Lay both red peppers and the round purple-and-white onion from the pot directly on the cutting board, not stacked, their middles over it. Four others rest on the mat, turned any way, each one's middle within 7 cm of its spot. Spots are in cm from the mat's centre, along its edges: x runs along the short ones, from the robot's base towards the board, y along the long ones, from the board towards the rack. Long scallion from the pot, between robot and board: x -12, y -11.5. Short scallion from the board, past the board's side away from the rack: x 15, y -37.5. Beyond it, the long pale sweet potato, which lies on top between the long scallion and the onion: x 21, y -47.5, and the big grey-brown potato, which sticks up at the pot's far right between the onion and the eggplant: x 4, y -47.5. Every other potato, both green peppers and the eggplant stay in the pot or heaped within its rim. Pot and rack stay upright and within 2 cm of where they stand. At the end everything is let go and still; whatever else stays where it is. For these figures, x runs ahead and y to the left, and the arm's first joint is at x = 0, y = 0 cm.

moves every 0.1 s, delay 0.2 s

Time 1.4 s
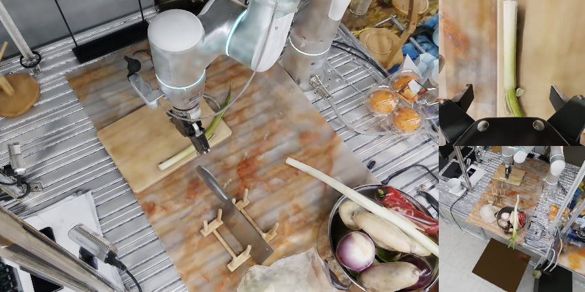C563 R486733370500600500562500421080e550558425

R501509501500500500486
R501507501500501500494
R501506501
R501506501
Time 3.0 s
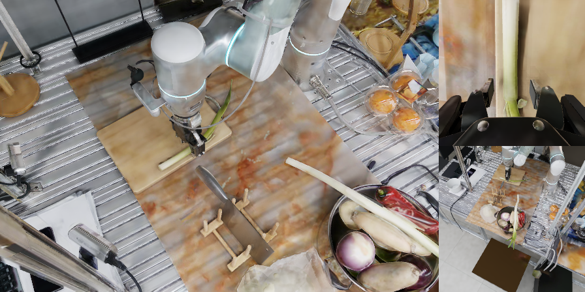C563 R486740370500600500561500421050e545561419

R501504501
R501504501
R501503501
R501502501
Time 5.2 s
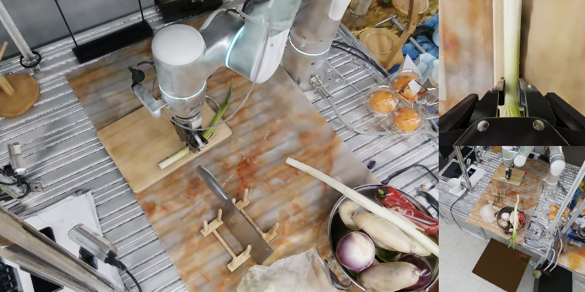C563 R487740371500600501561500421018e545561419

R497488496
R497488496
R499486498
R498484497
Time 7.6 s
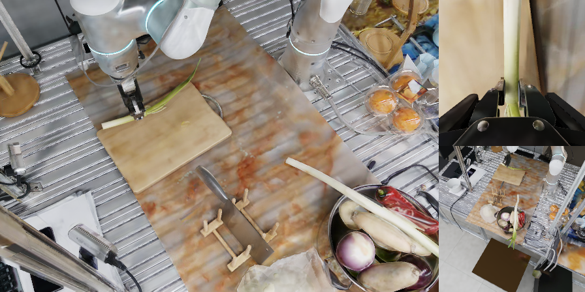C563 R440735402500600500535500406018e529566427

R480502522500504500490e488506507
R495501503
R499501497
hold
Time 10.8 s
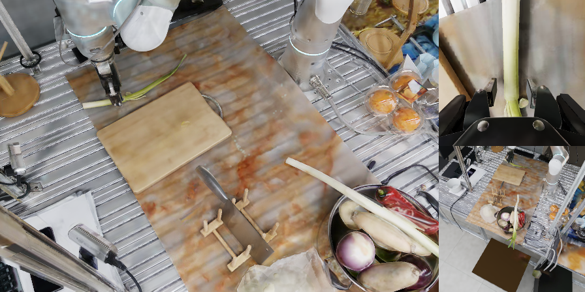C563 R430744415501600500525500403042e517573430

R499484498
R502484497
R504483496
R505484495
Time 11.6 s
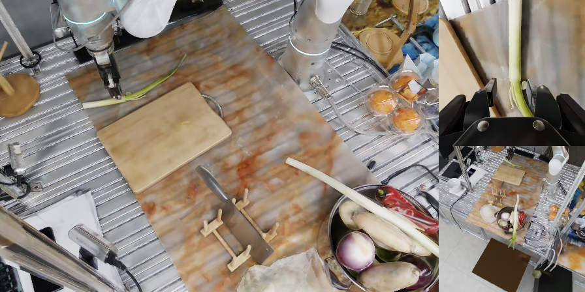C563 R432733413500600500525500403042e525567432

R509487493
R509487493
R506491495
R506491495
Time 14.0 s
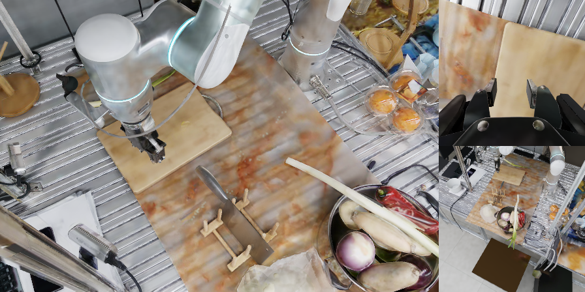C563 R469718344500600500583500444042e544562416

R615483411499463500500e534498480
R625483423499462500500e536498484
R632483435499463500500e537498487
R634483450499464500500e537498491
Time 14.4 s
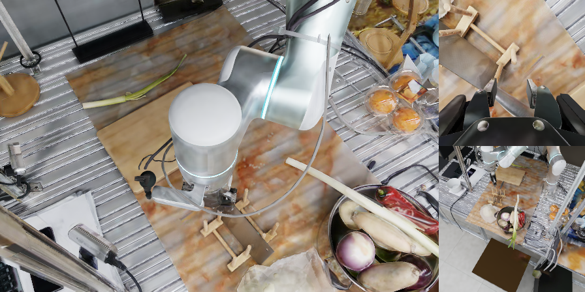C563 R513712310500600501600500492042e556562408

R633483464499465500500e536498495
R629484476499467500500e534498498
R622485488499469500500e531499500
R612486498499472499500e528499502
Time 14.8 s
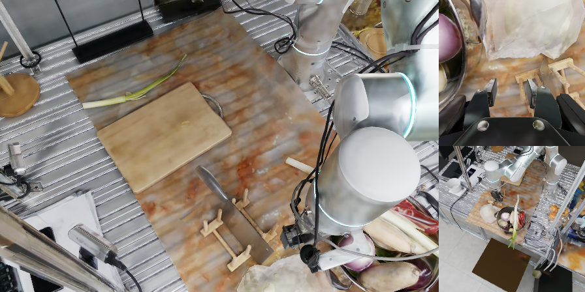C563 R564707295500600501591500540042e570561405

R599487505500475499500e525499504
R584489508500479500500e521499504
R567491508499484500500e517499504
R549493509499488500500e512499504
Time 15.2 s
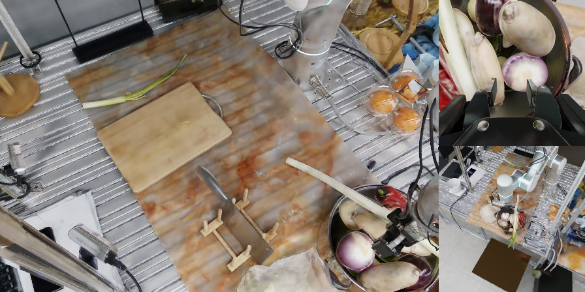C563 R604702296500600501572499570042e579561405

R528496506500492500500e507499503
R510497501500497500500e503500501
R502499498
hold
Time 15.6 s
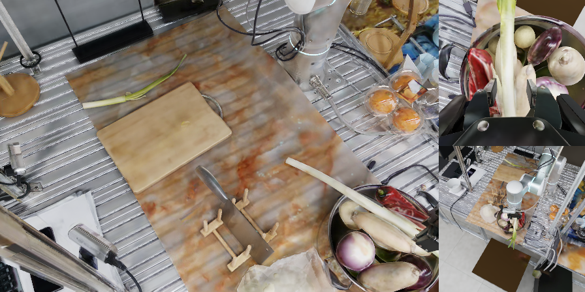C563 R617700298500600500562500578042e583560406

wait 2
R504501496
R510502494
R514503493
R514503492
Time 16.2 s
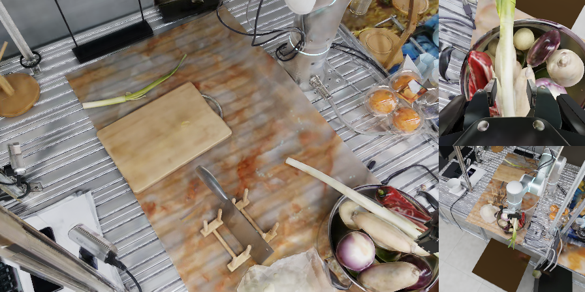C563 R619701297500600500563500578042e584561405

R510502494
R508504495
R508507496
R509510496
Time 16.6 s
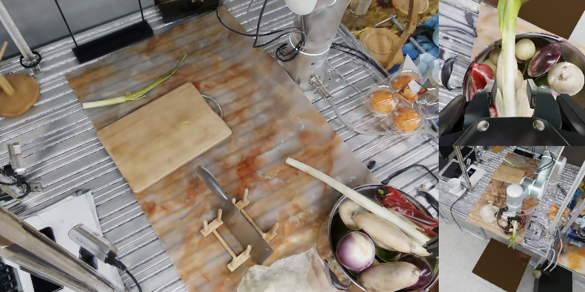C563 R622702295500600500563500578042e586562402

R508510497
R507508497
R507507497
R505504498
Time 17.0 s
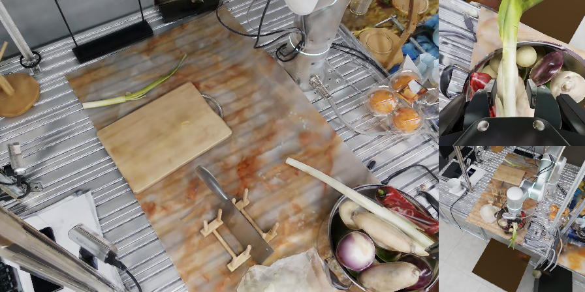C563 R625705293500600500563500578042e588564400

R503505500
R502505500
R501507501
R501508502
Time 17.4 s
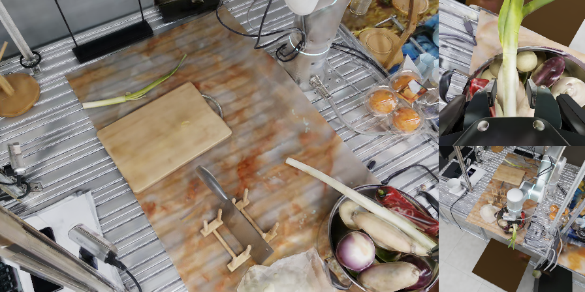C563 R626707292500600500563500578042e589565399

R500507502
R500507502
R501506501
R500505501
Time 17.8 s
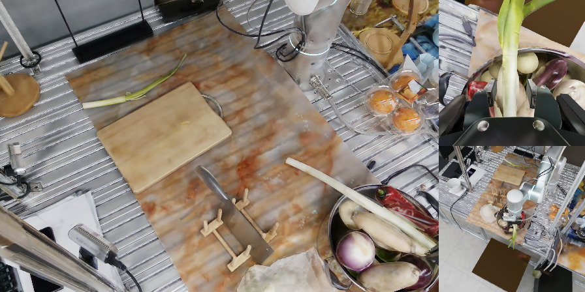C563 R626709292500600500563500578042e589565398

R500504501
R501504501
R500505501
R500505502
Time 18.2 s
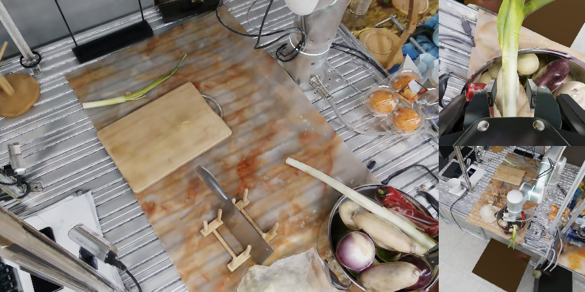C563 R626710292500600500563500578042e590565397

R500505502
R500504501
R500504501
R501504501
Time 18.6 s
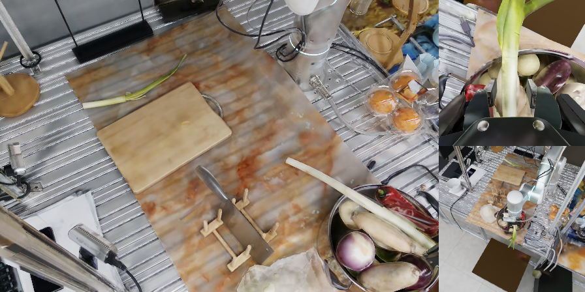C563 R626711292500600500563500578042e590566397

R500505501
R500505501
R500505502
R500503502
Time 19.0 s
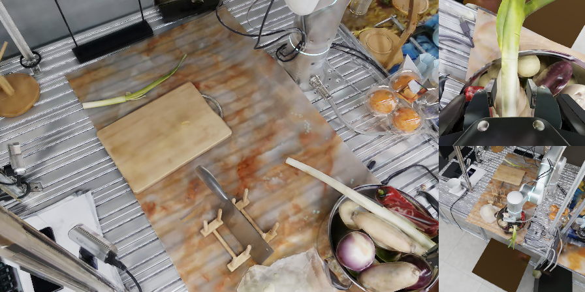C563 R626712292500600500563500578042e590566396

R500502501
hold
hold
hold
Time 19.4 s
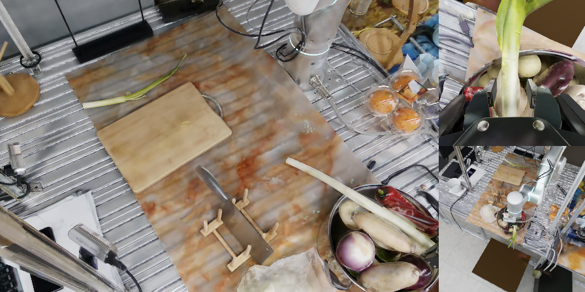C563 R626713293500600500563500578042e590566396

hold
R501501501500500500460
R500500500500500500460
R500500500500500500460
R500500501500500500474
R500500501500500500483
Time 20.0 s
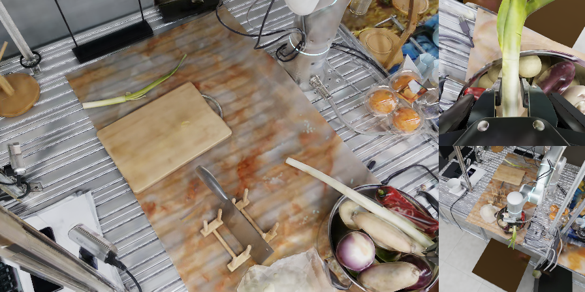C563 R626713293500600500563500578017e591566396

R500500500500500500484
R500501500500500500484
R500500500500500500484
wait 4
R500494501
R499488501
R500484499
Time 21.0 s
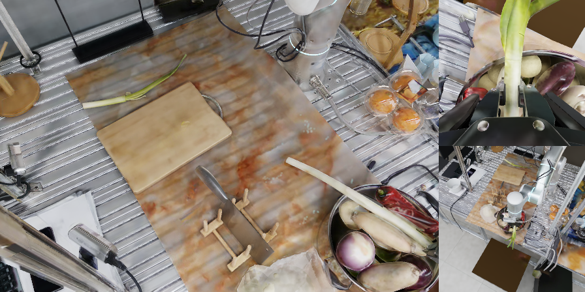C563 R626713293500600500563500578015e590566397

R501483497
R501482497
R500482498
R501481497
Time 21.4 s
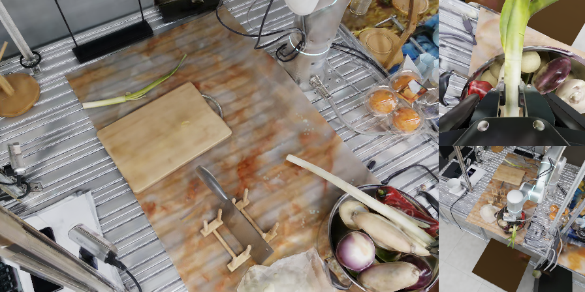C563 R626708294500600501563500578015e589565398

R501481497
R500481497
R500483497
R500482497
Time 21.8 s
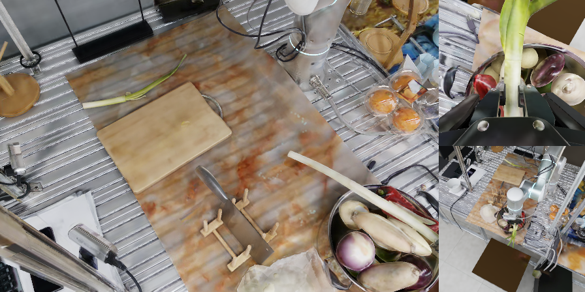C563 R626702293500600501563500578015e588564400

R499482498
R499481497
R500481497
R500486497
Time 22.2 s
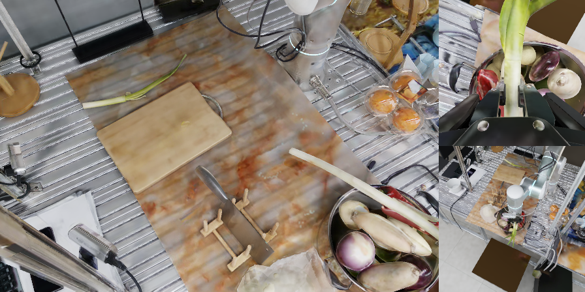C563 R626696293500600501563500578015e587563402

R500486497
R499485499
R499487498
R500491497
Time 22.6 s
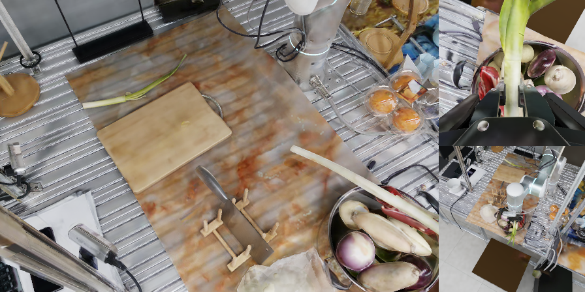C563 R626692294500600501563500578015e586562404

R499496498
R499498499
R499498499
R499498499
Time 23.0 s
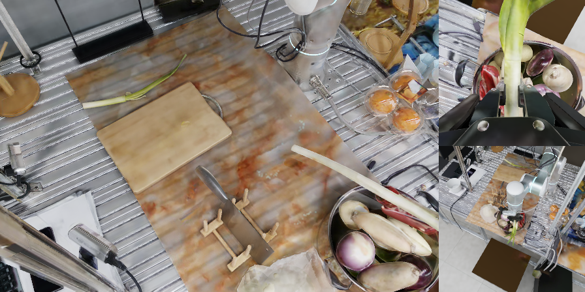C563 R626690293500600500563500578015e586562404

R499498499
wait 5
R491498503e496498504
R468492510500502500490e485492516
R437486522500505500490e472485533
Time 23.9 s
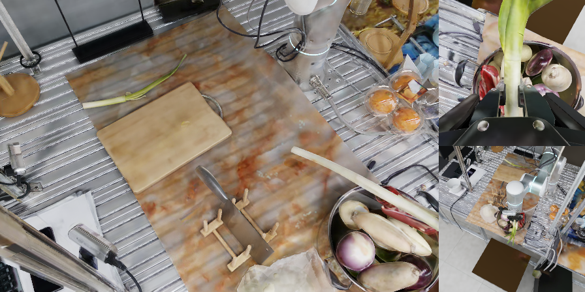C563 R625689293500600500562500578015e584560407

R409482537500507500490e462482552
R392483555500509500490e458482569
R387489572501510500490e461486583
R393497586501510501490e470493591
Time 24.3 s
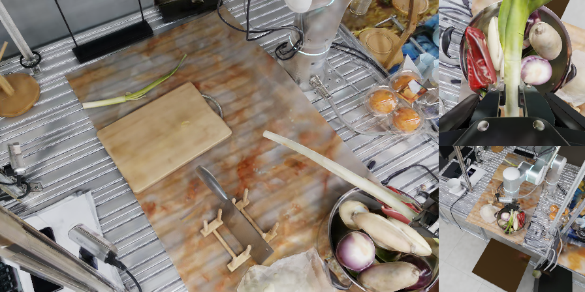C563 R595682305500600499568500574015e574556424

R407506594501510501490e482501594
R422513594501509500490e491508590
R436518586501509500490e499512578
R456517569501507500490e505513560
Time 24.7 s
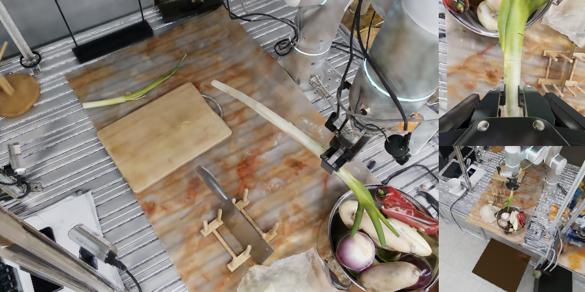C563 R558681338500600499576501566015e565555455

R476513545501504500490e505509537
R490508521e503504516
R498504506
hold
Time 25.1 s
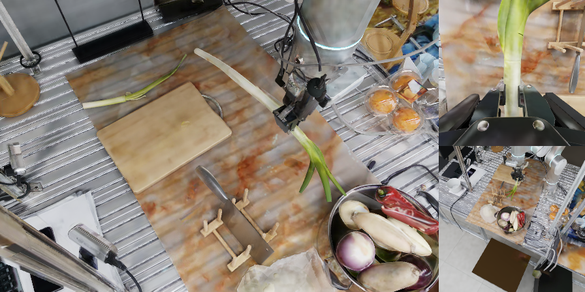C563 R547686356500600500580500560015e566558473

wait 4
R499503502502501499490e501498495
R494511506506501498490e503494480
R488522511511501496490e505489460
R483532517515503493490e504487440
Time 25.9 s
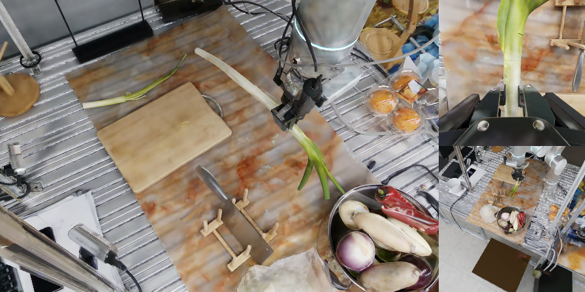C563 R546688358501600503579497561015e567557468

R481540522518504490490e499490424
R481545525519505486490e489496413
R484549527519506483490e477504408
R486550529518507481490e466514409
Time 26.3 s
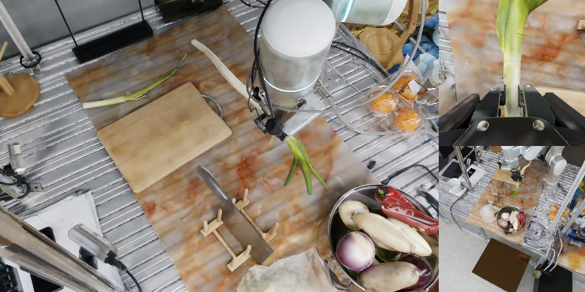C563 R541702367516595525578472556015e564555444

R490549529516508480490e457523417
R493545527513508481490e453529430
R497538522510507483490e455531446
R500529516507506486490e463527461
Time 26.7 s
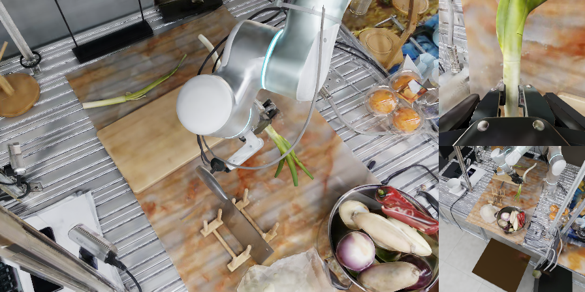C563 R538721379543580542569441541015e552560415

R500518508503504491490e476518477
R499508502501502497490e490508491
R499501499
R499500499
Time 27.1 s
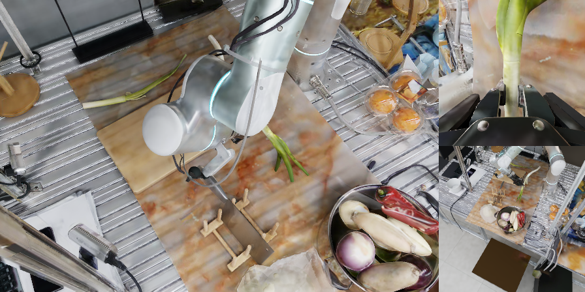C563 R539729384556570544563430533015e541568403

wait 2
R500506500
R500512500
R501515501
R502511502
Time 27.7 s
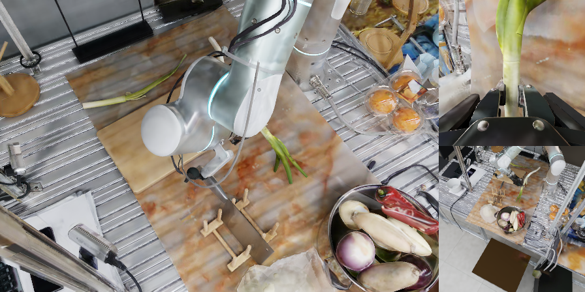C563 R538731383555571543563430534015e540569402

R502510502
R501511501
R502511501
R502509501
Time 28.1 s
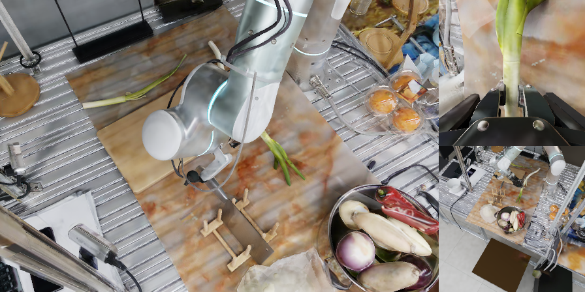C563 R538735383555571543563430534015e539571399

R502508501
R502507501
R502504501500500499524
R502502500500500499524
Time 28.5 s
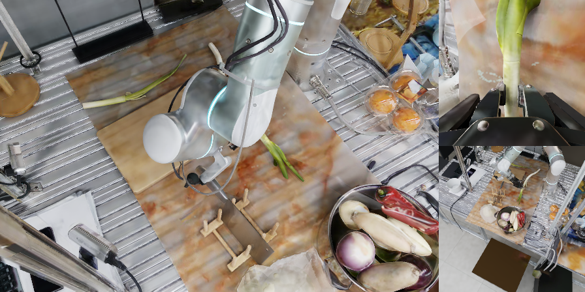C563 R538738384556571543563430533015e537573397

R502501500500500500524
R501500500500500500516
hold
hold
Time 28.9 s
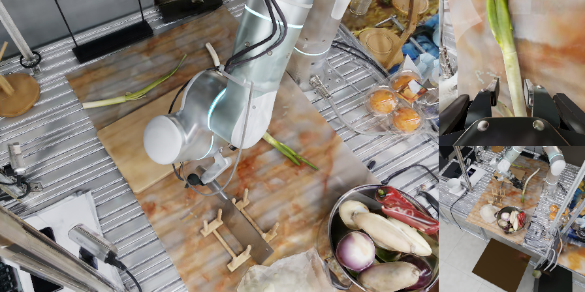C563 R538739384556571543563430534039e537573397

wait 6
R497496497
R494492495
R489490491
R487490490
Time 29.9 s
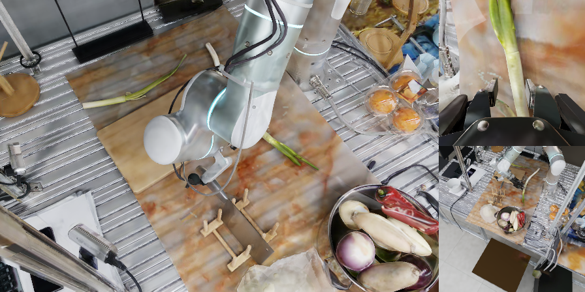C563 R539737384556570544562429533039e537573397

R488488492500500501513
R491487495500500501513
R492486495499500501513
R492485496
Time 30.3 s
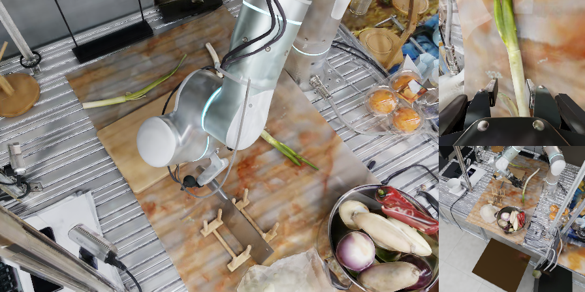C563 R536733381556570544562429533050e538572398

R492490497
R494490498
R496487500
R496489499
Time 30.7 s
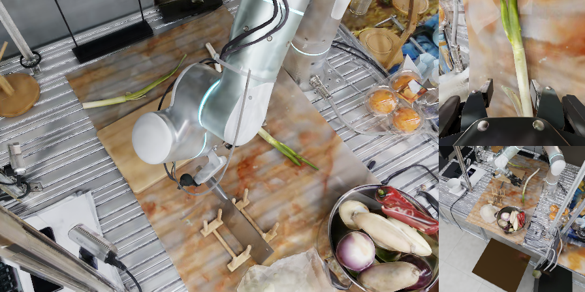C563 R535728380556570544562429534051e539570400

R495495499
R496499500
R497500501
R497500501
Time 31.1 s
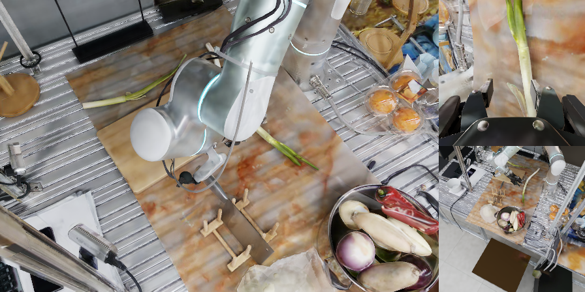C563 R535725380556570544562429534051e540569402

R497500501
R497500501
R497500501
R497500500
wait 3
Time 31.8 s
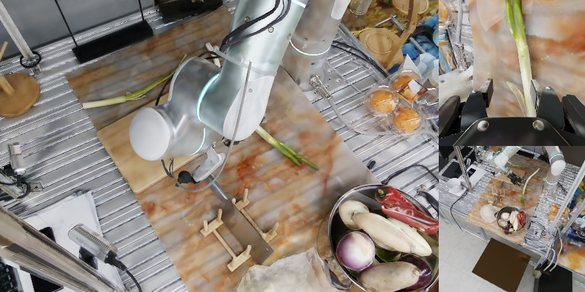C563 R534725380556571544563430534051e540569402

hold
R500500497500500501500e502500498
R503499486500497504500e509498497
R507497468498492508500e520495495
R516494449495488512500e531491495
R527489434492485515500e540489498
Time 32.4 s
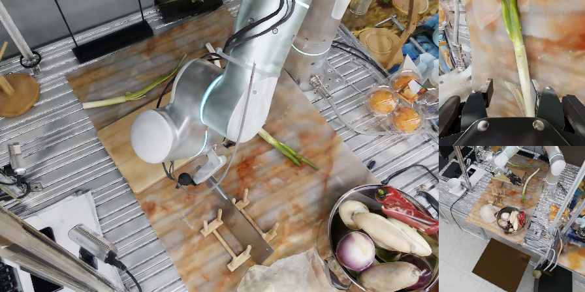C563 R534725375550574546566433535051e544568401

R540484424490483515500e544487502
R557478417487482515500e546487506
R574472415484481514500e546487512
R591465419482481512500e544487518
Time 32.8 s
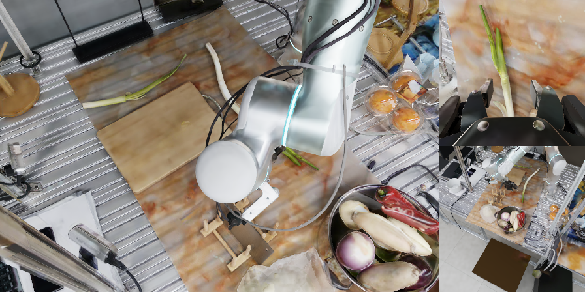C563 R545720347523587543571455554051e558564401

R605461428481482509500e539488522
R614458441481483506500e533489524
R617456456482484503500e527491525
R611458471483485500500e520492524
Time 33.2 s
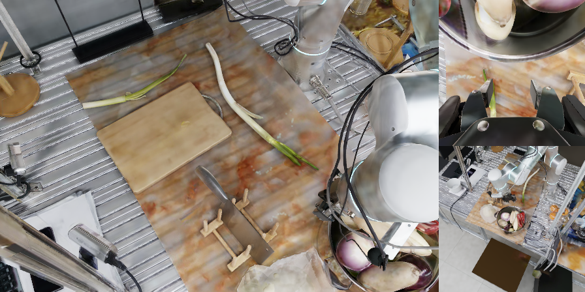C563 R582706317501598522562482577051e573560407

R597462484486488499500e514493521
R574471494490491498500e508495516
R546482499494494498500e505498509
R519492501498497499500e502499504
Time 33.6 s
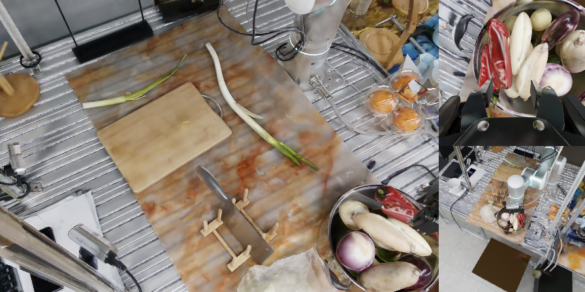C563 R619691307500600502549498587051e580557414

R504498501
hold
hold
hold
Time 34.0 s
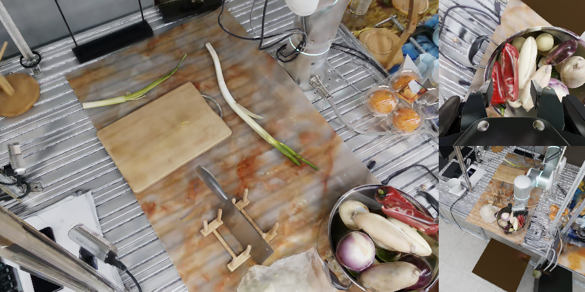C563 R624689307500600500547500588051e581557416

R502507500
R502513500
R501518502
R500516504
R501515503
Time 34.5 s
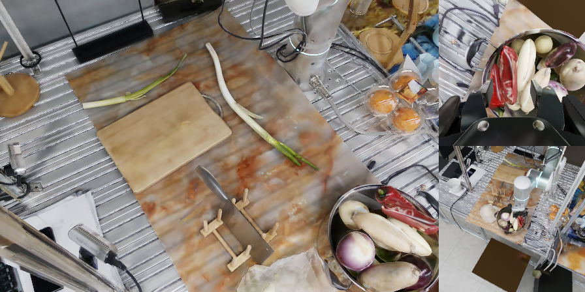C563 R624692306501600499547500589051e581557415

R502516502
R501518503
R501519504
R501517504
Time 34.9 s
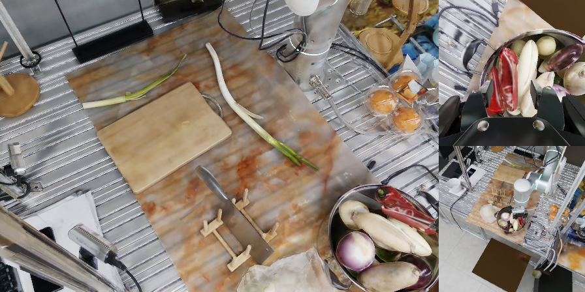C563 R625698306501600499546500589051e583558413

R501514504
R501513503
R502512502
R501512503
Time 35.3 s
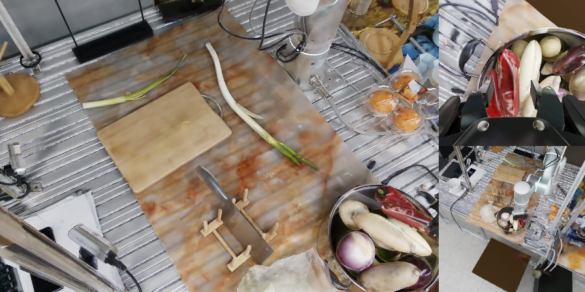C563 R625703307501600500546500589051e584559411

R501512503
R501511503
R501510503
R501507502
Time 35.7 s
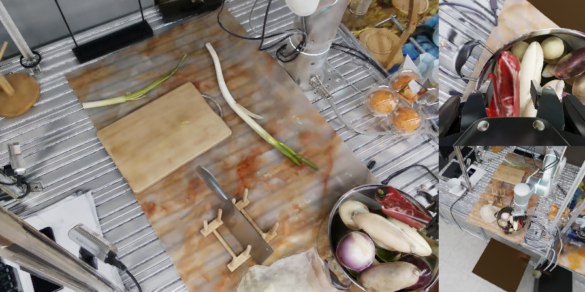C563 R625706307501600500546500589051e585559409

R501507502
R502507502
R501507503
R501507503
